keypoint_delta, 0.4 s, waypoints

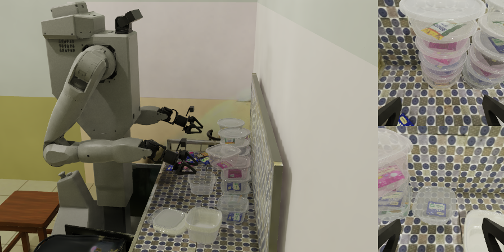R 25 742 1502, 93 36 -10, -11 -2 -99, 89. L 64 743 1988, 92 36 -13, -13 -3 -99, 89. Camera 996, 0 34 94, 100 0 0

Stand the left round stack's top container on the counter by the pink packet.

R500498499 L503497494510503567500472454
